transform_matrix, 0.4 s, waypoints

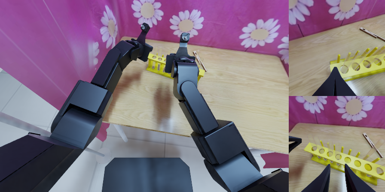R 631 -110 174, 86 -5 -50, -6 -100 -1, 26. L 728 3 141, 68 -51 -53, -61 -79 0, 0. Base. Camera 218 24 566, 50 0 -86, 0 -100 0
right matrix: 0.500 -0.060 0.864 0.631 -0.042 -0.998 -0.046 -0.110 0.865 -0.013 -0.501 0.174; gripper: 0.026
left matrix: 0.420 -0.607 0.675 0.728 -0.323 -0.795 -0.514 0.003 0.848 -0.002 -0.529 0.141; gripper: 0.000
base: 0.000 0.000 0.000

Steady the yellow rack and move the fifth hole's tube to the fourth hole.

done
